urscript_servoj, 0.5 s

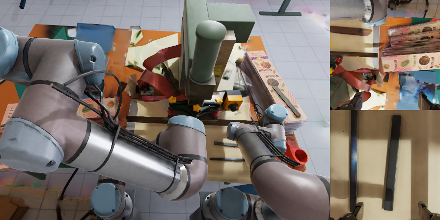R joints -101 -85 -138 -47 90 81, 318 -434 53, 0 -1 -100, 100 -1 0, 88. L joints -1 -48 -79 -141 62 88, 258 293 561, 47 2 -88, -2 100 1, 88. Camera -124 19 1043, 54 0 -84, 2 -100 1
servoj([-1.7575, -1.4757, -2.4073, -0.8266, 1.5770, 1.4056]) # right
rq_move(0) # right
servoj([-0.0227, -0.8452, -1.3712, -2.4604, 1.0896, 1.5363]) # left
rq_move(0) # left

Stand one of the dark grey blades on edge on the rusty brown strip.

servoj([-1.8047, -1.2867, -2.5641, -0.8593, 1.5778, 1.3576]) # right
